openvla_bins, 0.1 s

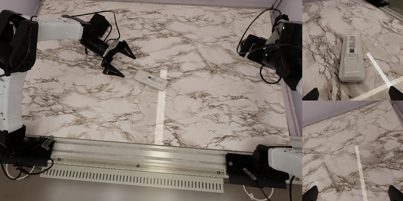R 350 -176 674, 0 -45 89, 95 29 14, 94. L -93 -137 795, 82 52 21, -42 82 -39, 94. Camera 716, 0 -41 -91

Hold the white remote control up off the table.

128 128 128 128 128 128 255 130 129 130 128 128 128 255
